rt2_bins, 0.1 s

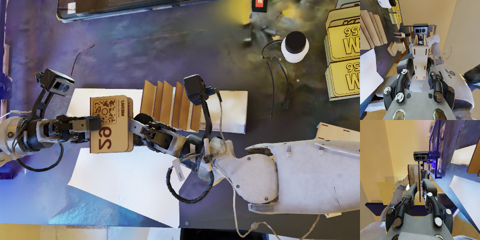R 322 58 228, 42 91 1, 0 1 -100, 12. L 324 115 239, 10 -100 0, 0 0 100, 28. Camera 235 -201 859, 14 25 -96, -1 -97 -26

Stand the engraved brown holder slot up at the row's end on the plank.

0 128 129 128 128 128 128 231 128 128 128 128 128 128 255
